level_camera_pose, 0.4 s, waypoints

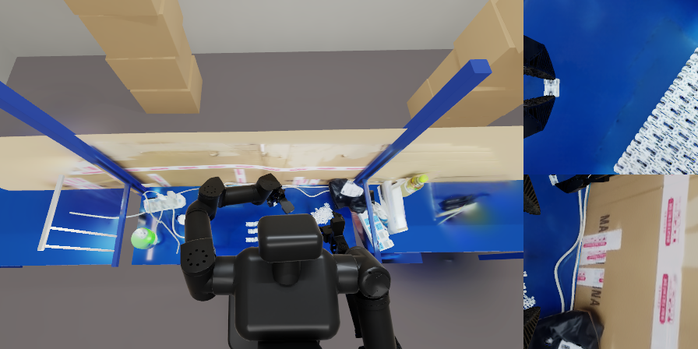R 271 1207 254, -14 59 79, 98 1 17, 95. L 60 1371 336, 3 100 -6, -82 -1 -58, 19. Camera 1390, -1 94 34, 100 1 0
R568802313486559579598501517095 L515843334503600494418499442019

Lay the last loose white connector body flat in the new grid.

L505838330505600496432500426013
